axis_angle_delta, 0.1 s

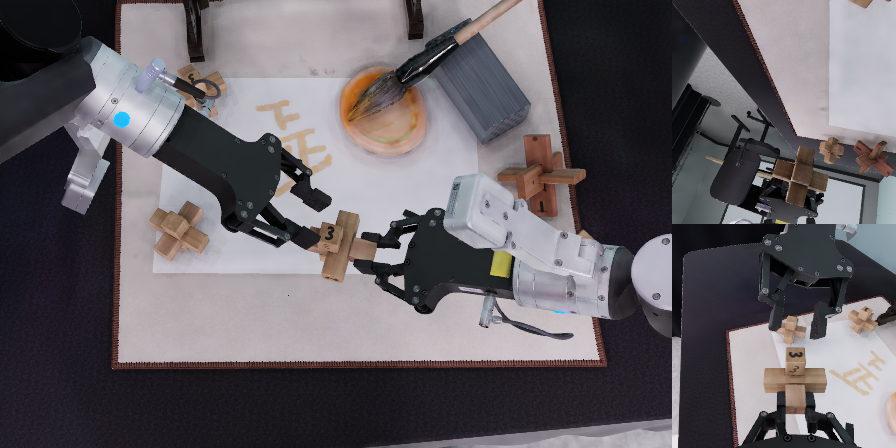R 347 -29 145, 26 87 -42, 96 -30 -1, 18. L 367 29 199, -39 -76 -51, 92 -25 -31, 33. Camera 143 -5 860, 31 1 -95, -3 -100 -2

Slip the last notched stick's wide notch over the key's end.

right position: 0.3 0.1 0.0; rotation: -0.02 0.01 -1.00 1.9; gripper: 0.0
left position: 0.3 1.0 -0.4; rotation: -0.62 0.63 0.47 18.0; gripper: 3.2
